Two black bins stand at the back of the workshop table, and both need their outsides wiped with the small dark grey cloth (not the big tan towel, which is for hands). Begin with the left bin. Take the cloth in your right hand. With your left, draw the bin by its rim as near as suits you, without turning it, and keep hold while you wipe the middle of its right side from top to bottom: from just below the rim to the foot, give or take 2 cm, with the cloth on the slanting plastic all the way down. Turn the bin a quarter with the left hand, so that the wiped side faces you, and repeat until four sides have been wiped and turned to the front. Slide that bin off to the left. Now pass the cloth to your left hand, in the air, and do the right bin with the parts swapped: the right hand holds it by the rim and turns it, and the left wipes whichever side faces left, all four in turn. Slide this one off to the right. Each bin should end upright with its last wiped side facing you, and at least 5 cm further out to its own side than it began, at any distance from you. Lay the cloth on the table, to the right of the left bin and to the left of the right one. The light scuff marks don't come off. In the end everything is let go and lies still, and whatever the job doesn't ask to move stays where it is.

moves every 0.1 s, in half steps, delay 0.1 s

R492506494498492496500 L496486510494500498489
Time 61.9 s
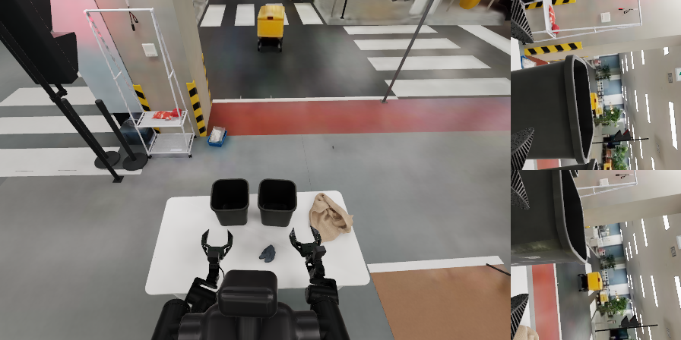C550 R552773385484502599598515515095e558764235 L445774381499498600599510501095e419764235

R486512491498482492500 L495474520488500497489
R475524481495468484490e598480499 L488436539482498493465e474508547
R467534472493458478490e622470506 L484416553473496489470e478516585
R454544464493446472483 L482398577473498489469
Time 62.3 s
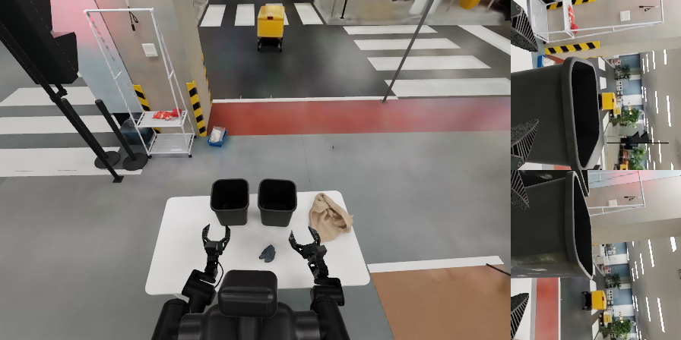C550 R547777381464507593593507536089e569761236 L443768388498517599600506501065e419766246

R452544464493442474487 L476406591471496487483
R456544468491444474486 L467430610473496489491
R456540468493444472491 L465454620477496489500e511466690
R454542468493444470491 L462488622478496491500e487448659
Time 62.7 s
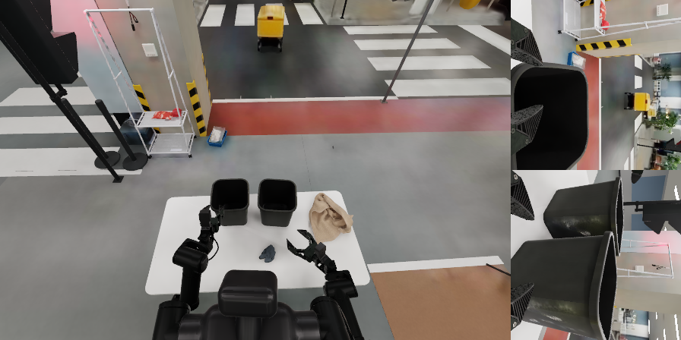C550 R536786373431522569570495571072e587756245 L439757408499538592600497502049e423765278

R457544470493444472494 L458506620480496495500
R455544472493442472500 L465516610480498495500
R455544474493444472500 L473516601482498493500
R455544478493444474500 L477510575488498495500e471440567
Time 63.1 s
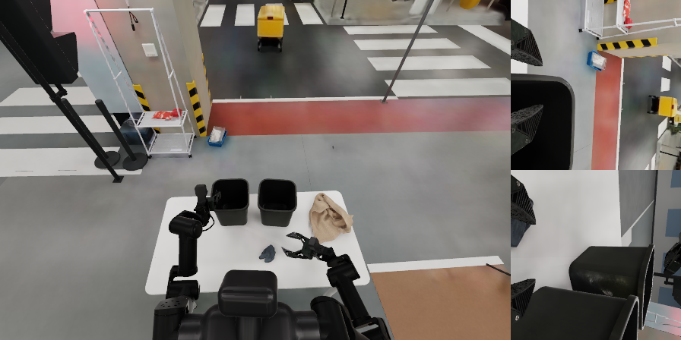C550 R526796366415541534533490594067e595752261 L431760431499551586600494505049e421754302

R455546480493442474500 L484506551492498496500e466454544
R453546486495444474474 L489506523
R451544488495444474474 L500500506
R451542488493446476479
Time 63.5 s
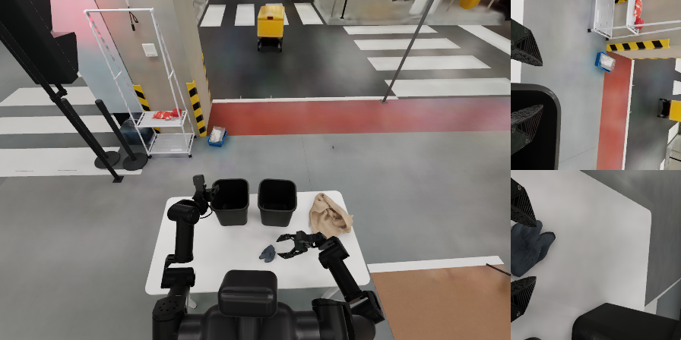C550 R517807360419558495489493599048e591751282 L429761437499554584600492506049e417747309

R454538492495450478491 Le480492501
R464528496495464484500 Le476492501
R474518499498476490500 L496500502
R488510501500490496500
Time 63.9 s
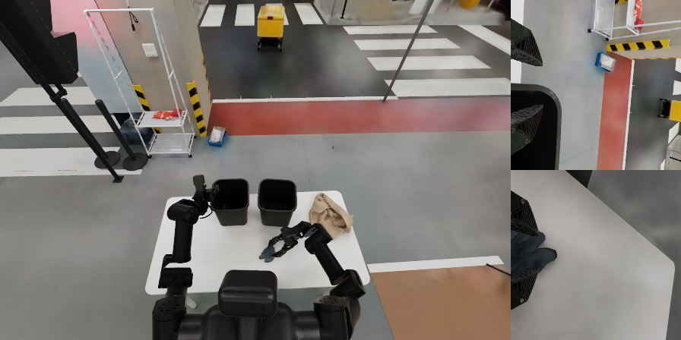C550 R511813359431567472462500592040e582750297 L429761437499554584600492506049e415747309

R494502500
hold
hold
hold
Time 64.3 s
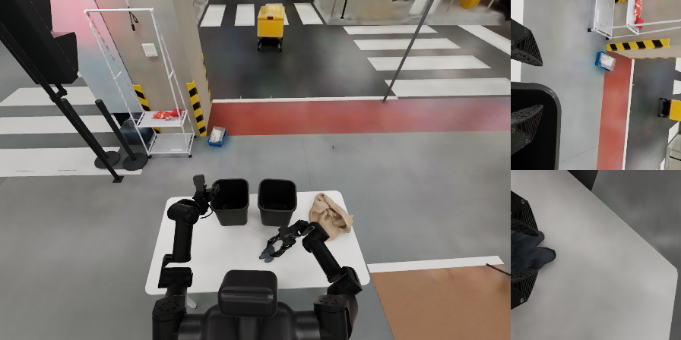C550 R510813359432567471461500592040e580750299 L429761437499554584600492506049e415747309

hold
hold
hold
R502506500
R504512500
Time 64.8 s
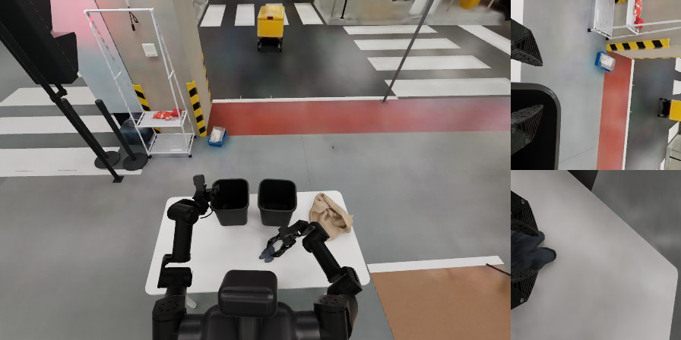C550 R510814359432567471461499592040e580750299 L429761437499554584600492506049e415747309

R504514500
R500514500
R498514500
R498512500
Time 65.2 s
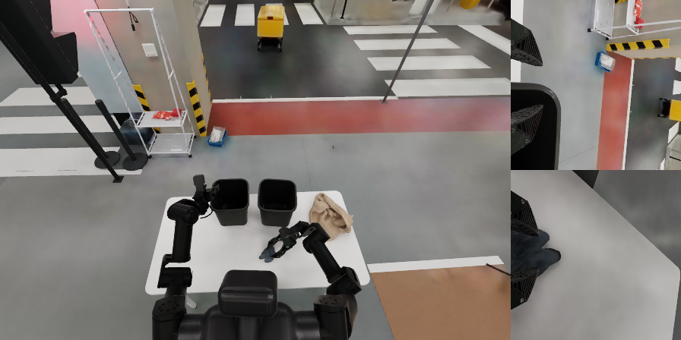C550 R511816359431567471461500592040e580750299 L429761437499554584600492506049e415747309

R498512500e498494510
R498512502e499492512
R502512500
R502512500
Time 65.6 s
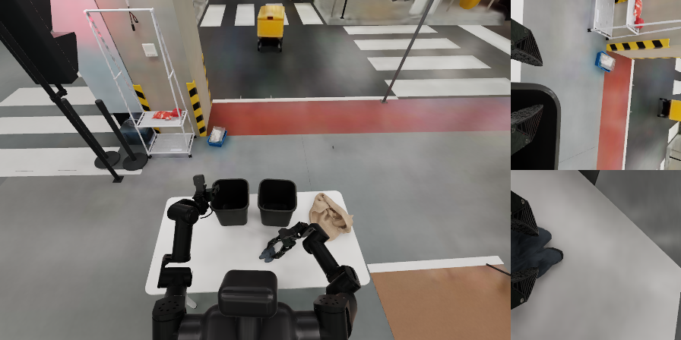C550 R511819359432567471461500592040e579750300 L429761437499554584600492506049e415747309

R500512500
R498510500
R500500500
R500500500
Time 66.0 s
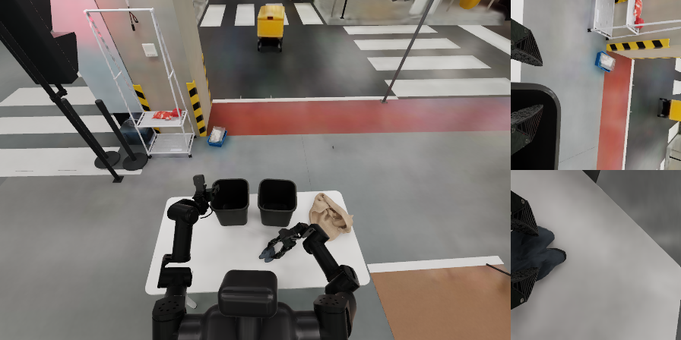C550 R510820359431567471461499592040e579750301 L429761437499554584600492506049e415747309

hold
hold
R500506496500502500500
R500508494500506500500
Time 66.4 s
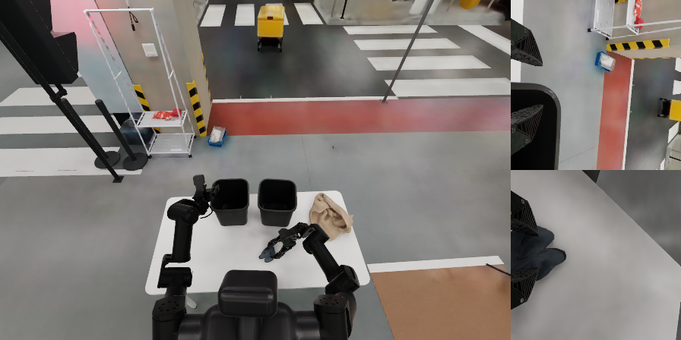C550 R510820359431567472462499592040e580750298 L429761437499554584600492506049e415747309

R501506482500520500500
R505506470500530500500
R506506458498534500500
R506506458498534498500
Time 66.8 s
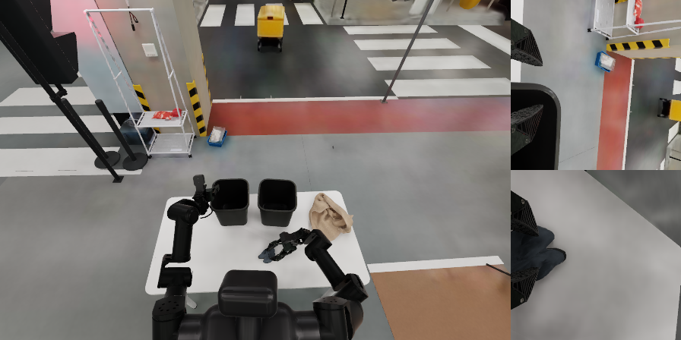C550 R510820356426566487481498598040e586752289 L429761437499554584600492506049e415747309

R504506466498520498500
R505506470498516500500
R505506476498520500500
R505506474498520498500
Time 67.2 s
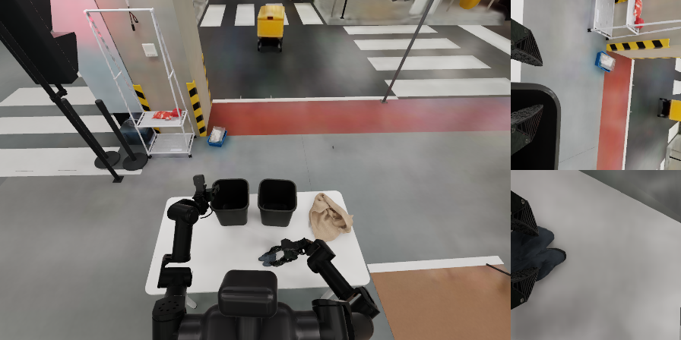C550 R510820351425566499498498600040e592752277 L429761437499554584600492506049e415747309

R503496482498510498521
R501486488498502500521
R502488498498488504540
R500494500498474508540
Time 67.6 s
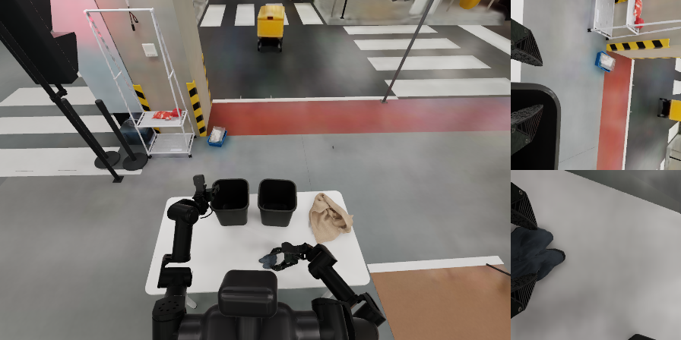C550 R511818348425566499498500600064e593752275 L429761437499554584600492506049e415747309

R500500506498470510529
R498498508499468512515
R498500508499468512505
R498500510498470510500
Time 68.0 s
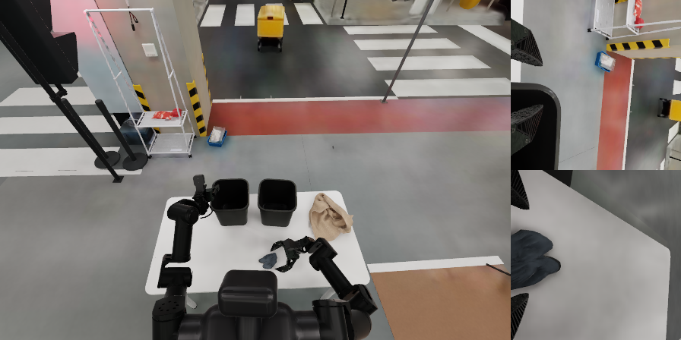C550 R511818348422559479474500597095e589752284 L429761437499554584600492506049e415747309

R496500508498484506500
R494498508
hold
hold
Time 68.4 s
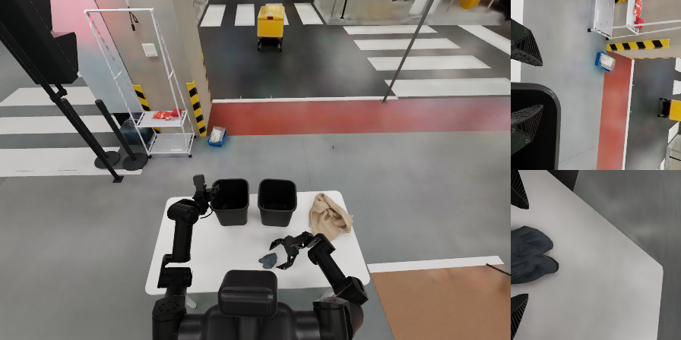C550 R511818349423557473467500595095e584753291 L429761437499554584600492506049e415747309

hold
R500502504500496500500
R500508508500494500500
R500508510500494500500
R500510506
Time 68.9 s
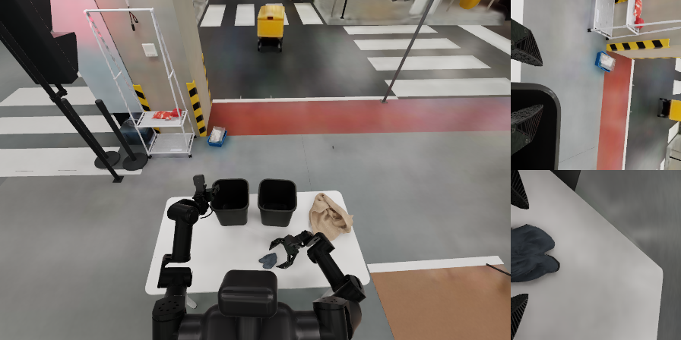C550 R511819350423557471464500593095e582753293 L429761437499554584600492506049e415747309

R498514504
R500514500
R500512500
R500514502
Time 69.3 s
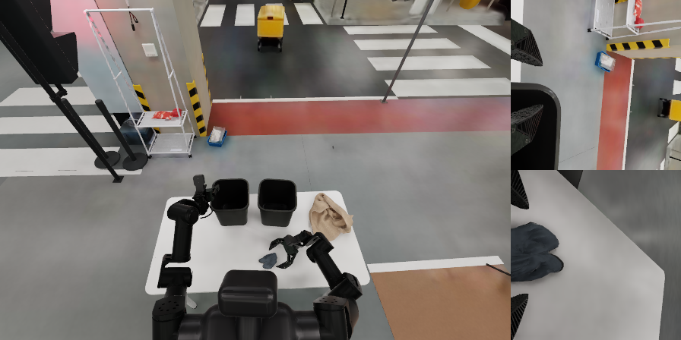C550 R511822350423557470464500593095e580753295 L429761437499554584600492506049e415747309

R498512500
R498512500
R500514502
R500512502
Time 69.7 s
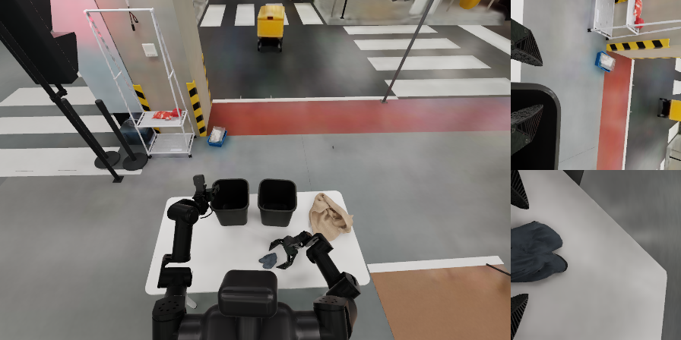C550 R511824350423557470463500593095e579753295 L429761437499554584600492506049e415747309

R500512500
R500514500
R500512500
R498512502
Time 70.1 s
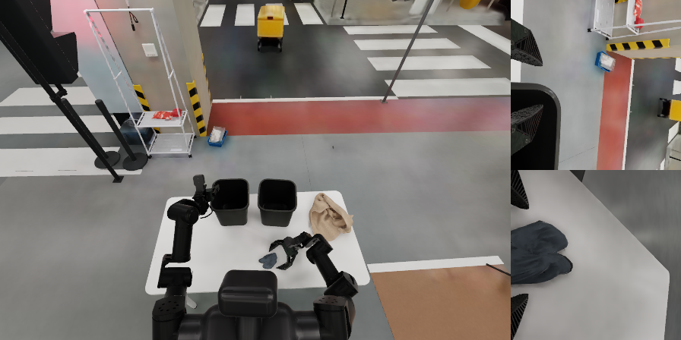C550 R511827350423557470464500593095e577753297 L429761437499554584600492506049e415747309

R498514502
R500512500
R500500500500500500500
R500500500
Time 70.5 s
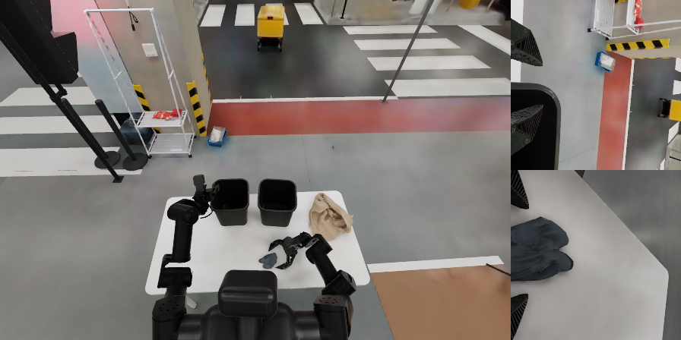C550 R510827351423556470463499593095e575753298 L429761437499554584600492506049e415747309

hold
hold
R502494500500500500460
R502488500500500500460
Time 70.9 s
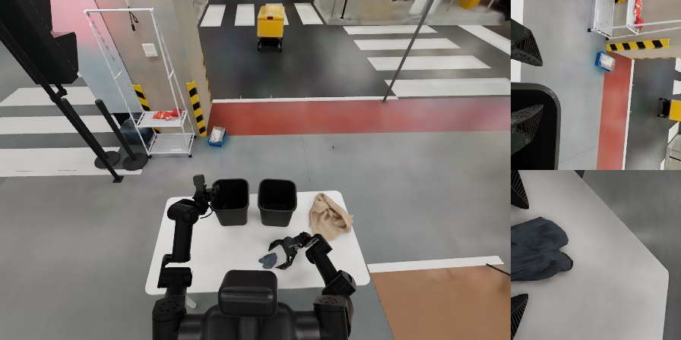C550 R510827351423556470463499593091e576753298 L429761437499554584600492506049e415747309

R502490500500500500460
R502500498500500500460
R502490498500500500460
R502478500500500500460
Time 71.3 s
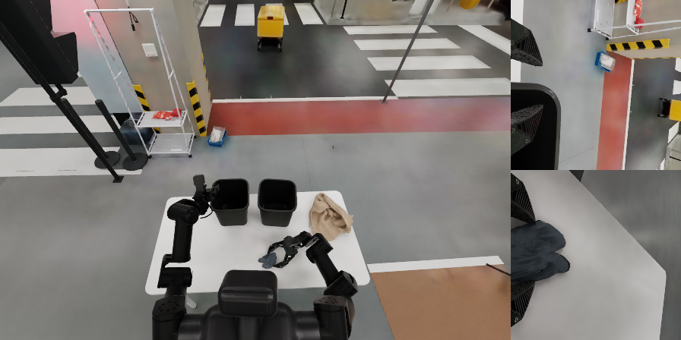C550 R510825351423556470463499593070e578753296 L429761437499554584600492506049e415747309

R502458500500500500460
R502446500
R500464500
R502488500
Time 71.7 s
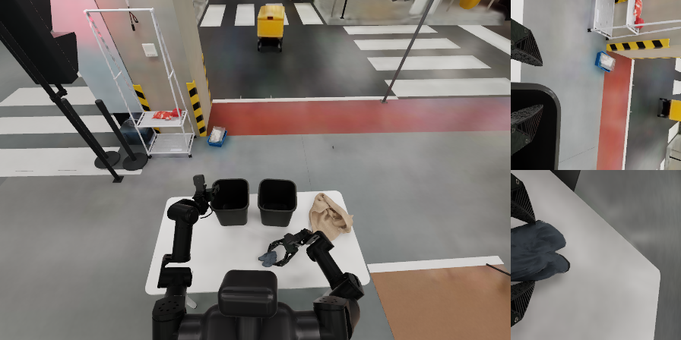C550 R510816351423556470463499593070e582752294 L429761437499554584600492506049e415747309

hold
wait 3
L500532502500502502495
L500564502500502502495
L498576496496500500480
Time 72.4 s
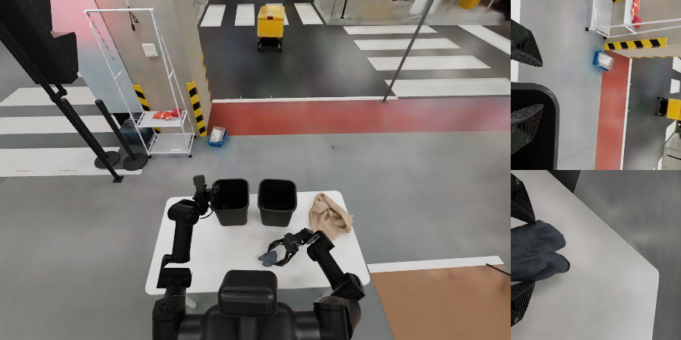C550 R511816351423556470463499593070e583752294 L429766438500553585600493505046e414747308

L500560496496500500482
L498528498500500500460
L502514496500500500467e486498495
R494486502502504498490 L497498488500500500479e480498491
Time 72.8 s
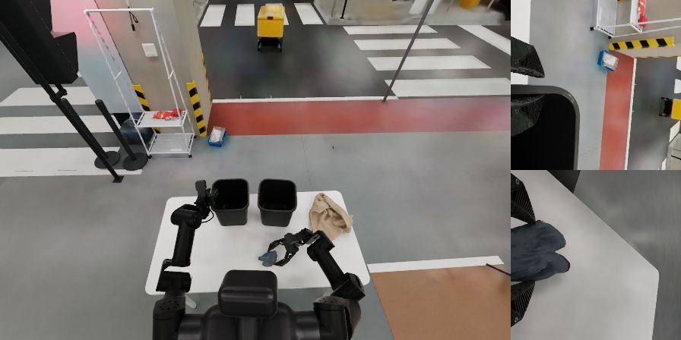C550 R511816351423556470463499593070e584752293 L429772438500554584600492505010e413750304

R490470504502508494490 L491494476498500502490
R482444505504512490490 L486494455500500500490
R476426507505514486490 L477496437500500500490
R468406507507518484490 L468498415
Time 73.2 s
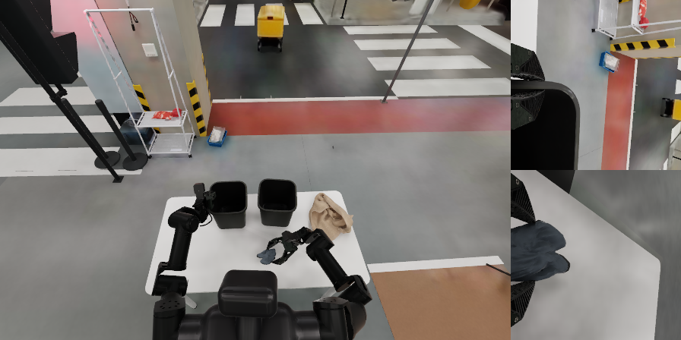C550 R507806352425562478472501596070e589750290 L426772429499555584600493505010e408752298

R464396508507520482490 L466496403
R462390508507520482490 L465498396
R463388512507520482490 L465496394
R465394512509518484490 L467496393
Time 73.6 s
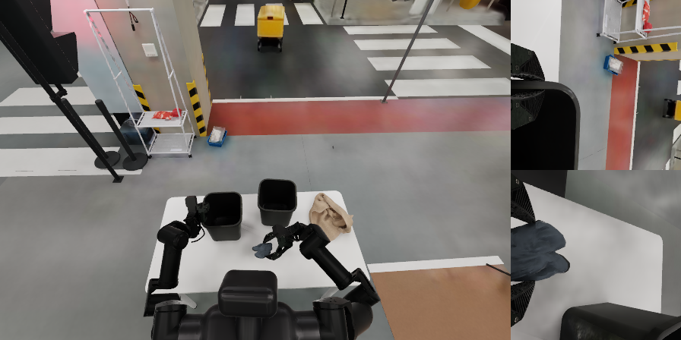C550 R501786354432573492490502599070e592746292 L420772408500555583600493505010e403758282

R462404508507516486490 L469496393
R470430505506510490490 L473498391
R476448507506506494490 L477498391
R474476505 L484500405
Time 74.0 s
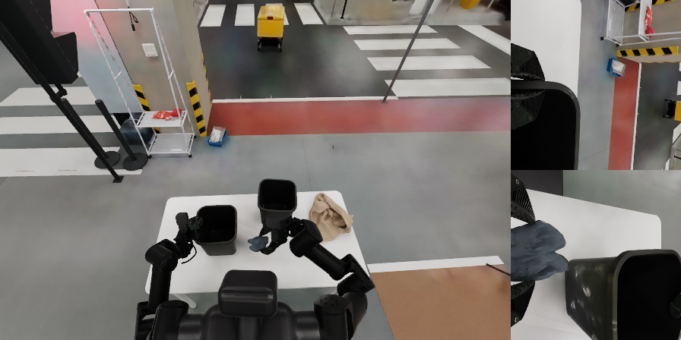C550 R496772355438579500500500600069e588743301 L415772386500555584600493505010e399760262

R464490506 L488500418e486488405
R446498506 L491502442e489486428
R432498511 L492502458
R438498507 L497504478
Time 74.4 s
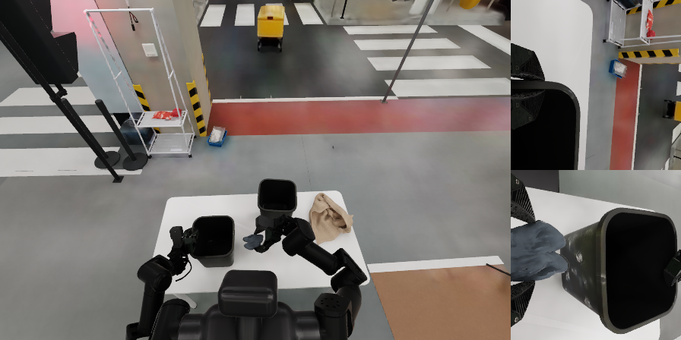C550 R486770357439579501500499600069e582743307 L413772374500555584600493505010e397759248

R454498506 L498506492
R466498506 L500506498
R468498503 L500506498
R474498501 L500506498
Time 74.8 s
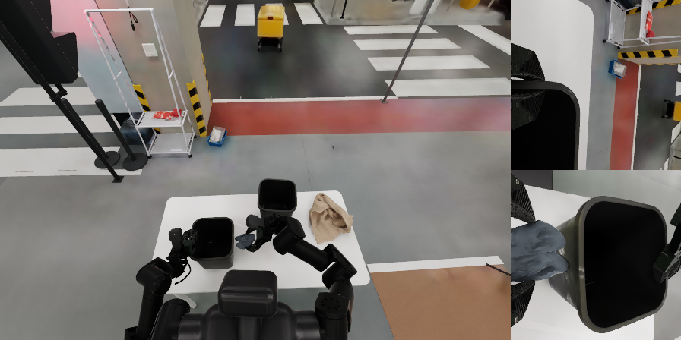C550 R479770357439579501500499600069e575743311 L413772373499554584600493505010e397759246

R480500501 L500506498
R490500502 L500506498
R496500502 L500506498
R496498502 L500506498
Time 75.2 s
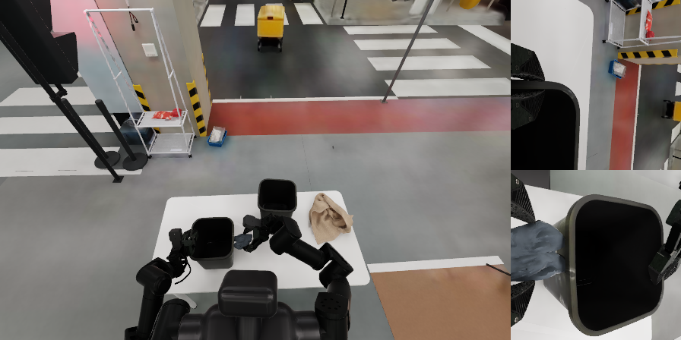C550 R476770357439579501500499600069e572743312 L412772373499554584600493506010e397759246

R498498502 L500504498
L500504496
L500506496
L502506498
L502504498
L502504498
R494500500 L502504498
R490500500 L502504498
R492500498 L502504498
R496500496 L504504498
R496500496 L506504498
R496500496 L506504498
R496498496 L506504498
R496498496 L506504498
R496500496 L506504498
R498500496 L506504498
R496514496 L506504498
R496530496 L506504498
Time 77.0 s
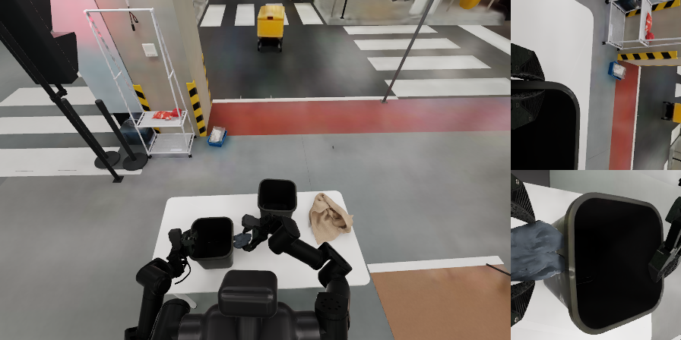C550 R475771358439579502501498600069e572744312 L412772373498554584600493506010e397759245

R496554494 L506504498
R494570492 L506504498
R491584488 L506504498
R491590486 L506504498
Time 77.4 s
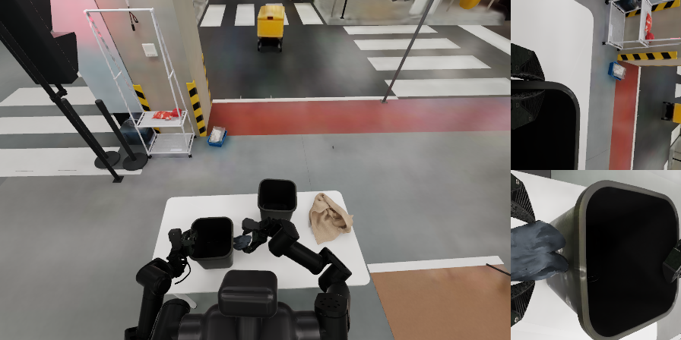C550 R475783359439579503501497600069e572748307 L412772373498554584600493506010e397759245

R489592486 L506504498
R489592486 L506504498
R489590486 L506504498
R489590484 L506504498
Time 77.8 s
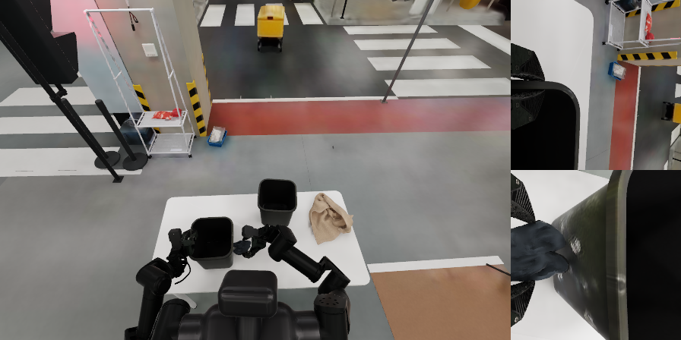C550 R474801359439579503501497600069e571753301 L412772373498554584600493506010e397759245

R489584486 L506504498
R489580486 L506504498
R489560486 L506504498
R491546486 L506504498
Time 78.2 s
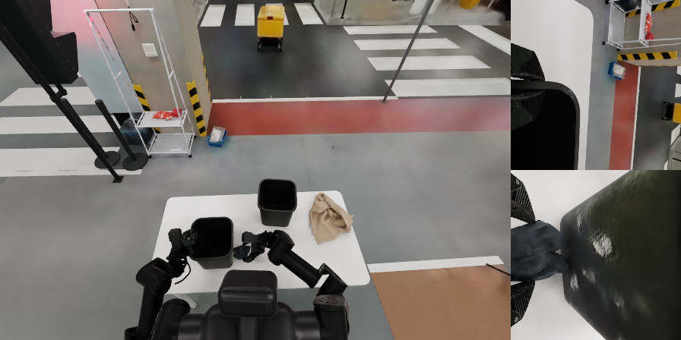C550 R473816358439579502501498600069e569756297 L412772373498554584600493506010e397759245

R492524490 L506504498
R494510490 L506504498
R496500494 L506504498
R496500494 L506504498
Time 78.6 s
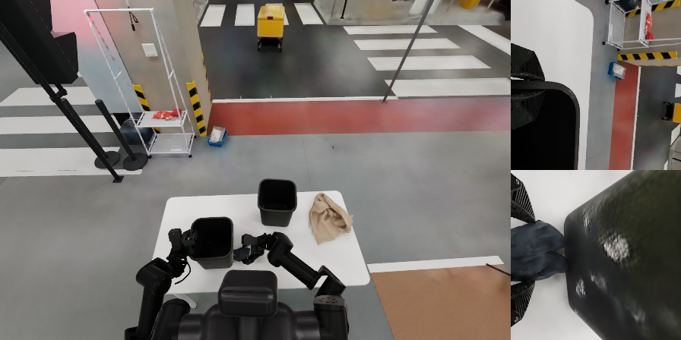C550 R472819358439579502501498600069e569757296 L412772373498554584600493506010e397759245

R496500494 L506504498
R496500494 L506504498
R496500494 L506504498
R496500494 L506504498
R512490489 L506504498
R527478485 L506504498
R555456481 L506502498
R579442484 L506498498
R566434491 L510498504500510498490
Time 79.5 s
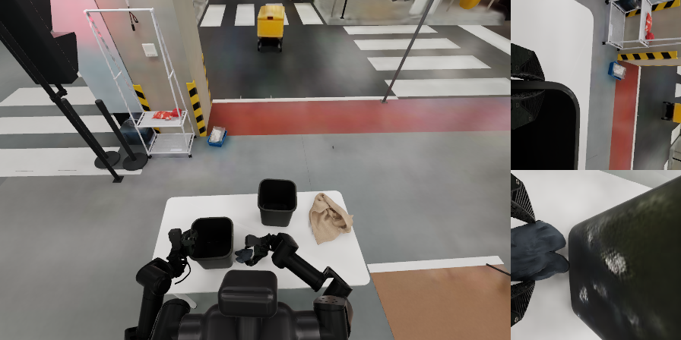C550 R480811353438579500499499600069e575755294 L412772373499554584600493506010e396758246

R542434498 L513496511500516498490
R524436499 L511496524500528500490
R520440505 L518496535500538502490
R516442505 L522496539500544502490
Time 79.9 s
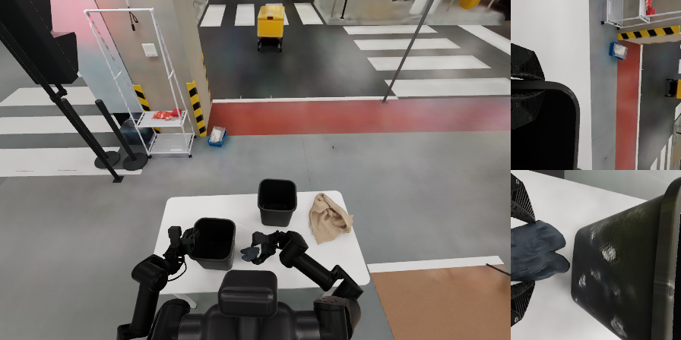C550 R486798352438579500499499600069e582752294 L416772377516555582599492485010e388752250

R514444505 L530494541502548500490
R514442505 L530496541502550502490
R514442505 L534496538500550502490
R514442505 L536496532500550502490
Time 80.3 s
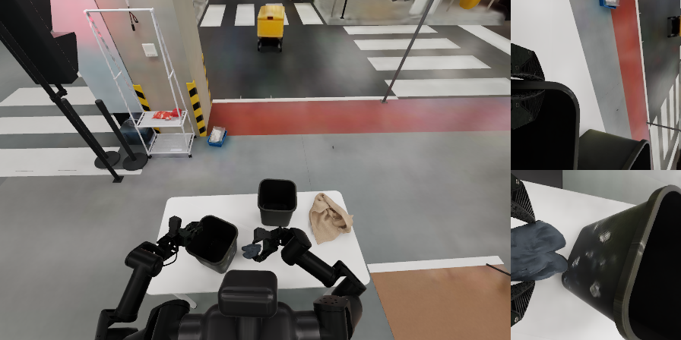C550 R488787352438579500499499600069e584749297 L424772384546555570586492450010e375741260

R514444505 L541496530502550502490
R516444505 L543496526502550500490
R516442505 L547496522500550500490
R514448505 L547496518500548502490
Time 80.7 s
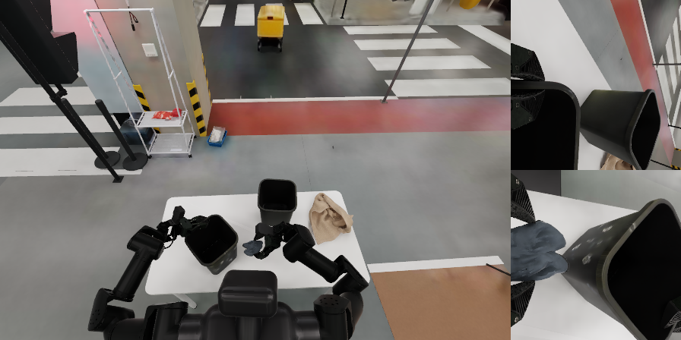C550 R490776352438579500499500600069e585746301 L433772388569555548561492421010e373734275

R510456506 L551496514502550500490
R508476504 L552496508502550500490
R506492504 L550496506500550500490
R506500502 L548496500500546500490
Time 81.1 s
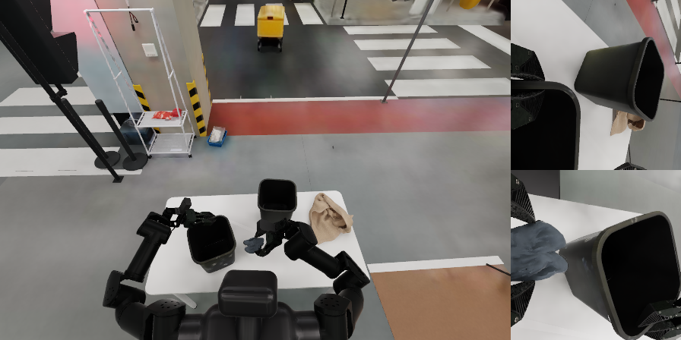C550 R491770352438579501499499600069e586743303 L444772388582555519528492404010e379733291

R504500504 L542496498502542500490
R504500504 L530498499502530500490
R504500502 L520502503500520500490
R504500502 L510502502500510500539
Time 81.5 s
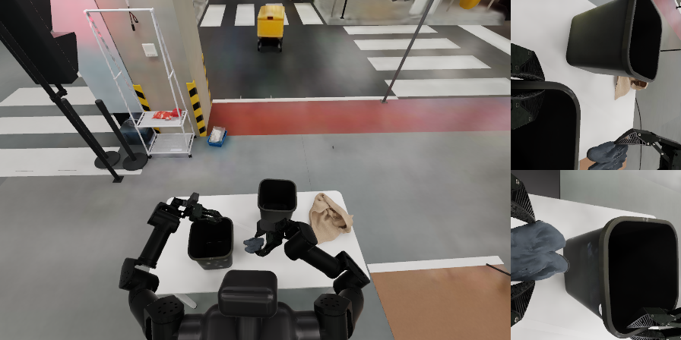C550 R491770352439579501500499600069e586743303 L451772388584554499504492400010e386733301

L504504502500502500539
R494500504 L498478502502496500533
R488500507 L496452502502492500515
R476500511 L482422499502476500505
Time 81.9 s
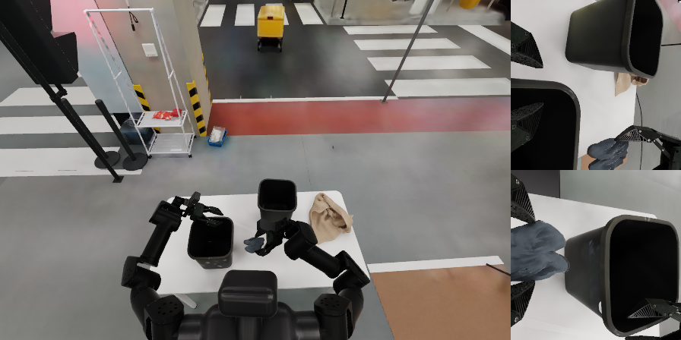C550 R491770353439579501500499600069e584743305 L451770388584555501507491401047e384732300

R471500515 L472408493502460500500
R465500516 L457436482504448502500
R465500516 L451468474504440502500
R473500513 L446494464500436500500
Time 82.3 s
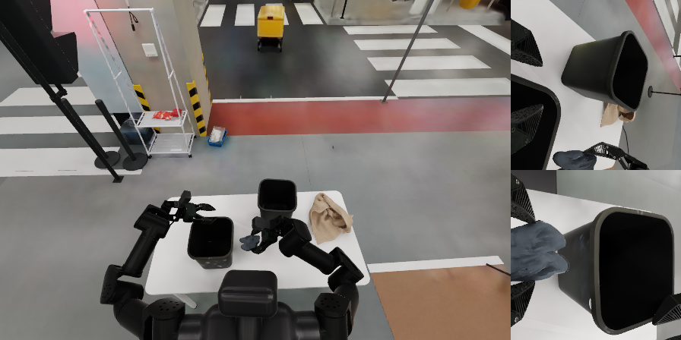C550 R484770356439579501500499600069e580743308 L442758387577555534545492411048e374730285

R480500511 L444496465502436500500
R490500506 L442502465502436502500
R496500502 L442502467502436502500
L444502469502436500500
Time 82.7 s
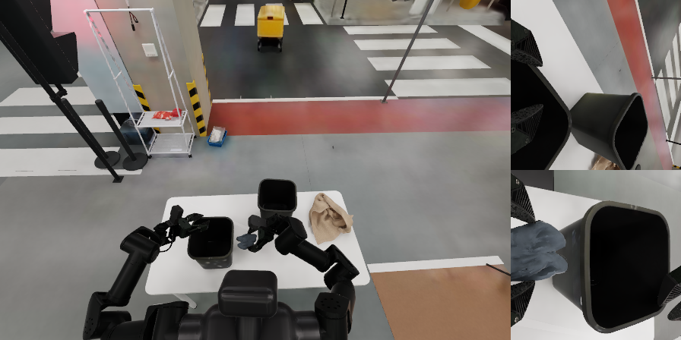C550 R482770357439579501500499600069e577743310 L429760381550555566582493444048e374737265

L445498471502436498500
L447496472504436498500
L449496474504438500500
L465496478502454498500e543532472
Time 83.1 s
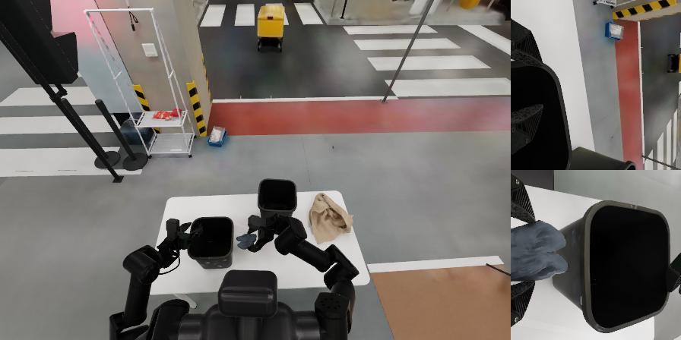C550 R482770357439579501500499600069e577743310 L416762375513556582599494489048e387753256

L475492487504466498500e507504472
L486500493500484500500
L506498498
L498494502
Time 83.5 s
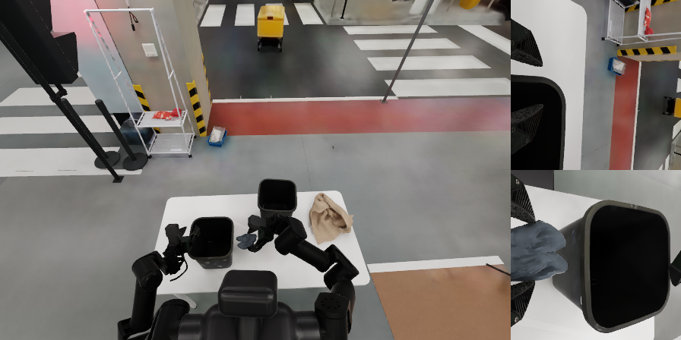C550 R482770357439579501500499600069e577743310 L413762373502555583600492503048e392756253

L498494502
L498494502
L500494502
L500494500
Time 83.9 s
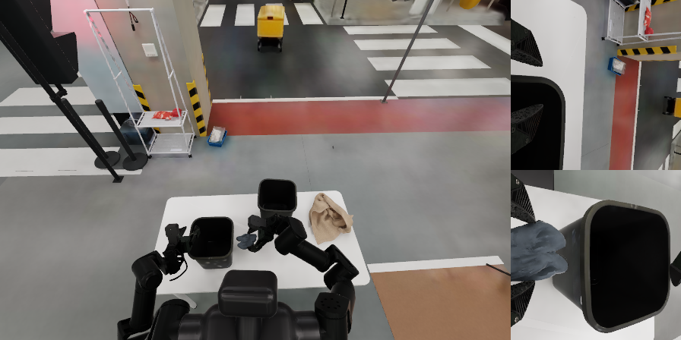C550 R482770357439579501500499600069e577743310 L413762373501555584600493503048e392756253

L500496500
hold
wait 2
R496500502 L500530504502500500496
R490500506 L500558508
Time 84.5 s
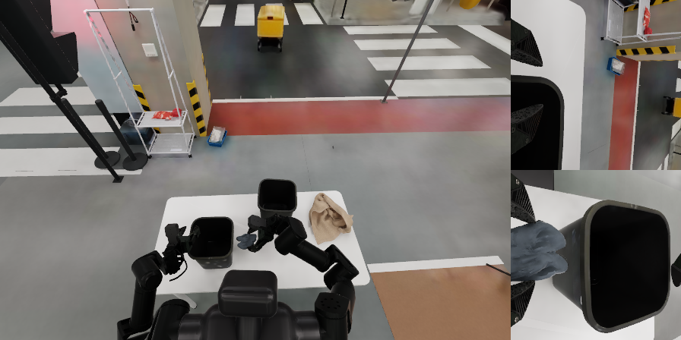C550 R482770357439579501500499600069e577743310 L412762374501553585600493503048e392756251

R488500505 L508568498496500498480
R488500501 L506556496496500500482
R488500499 L504532496498500500460
R488500499 L506514494498500498467
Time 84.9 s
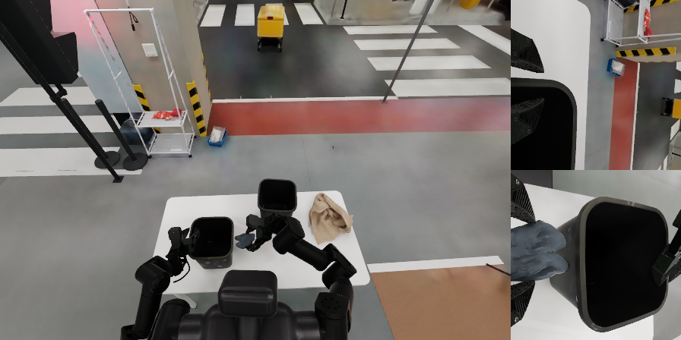C550 R479770358439579501500499600069e575743311 L413773374501554584600493503021e394757246

R482500499 L502502498500500498479
R476500499 L502502498500500500490
R482500499 L502502498500500500490
R490498498 L502502498500500500490
